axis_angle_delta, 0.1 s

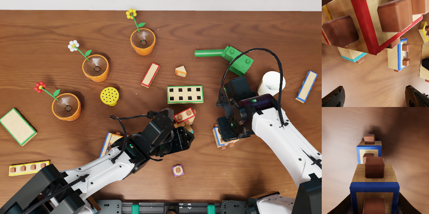R 234 -177 85, 2 5 -100, 20 -98 -5, 31. L 216 -40 79, 28 -67 -69, 6 -70 71, 58. Camera 24 31 901, 34 0 -94, 0 -100 0

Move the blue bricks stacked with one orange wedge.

right position: 0.0 0.1 -0.4; rotation: 0.02 -0.55 0.84 0.6; gripper: 0.0
left position: 0.0 0.0 0.0; gripper: 5.9
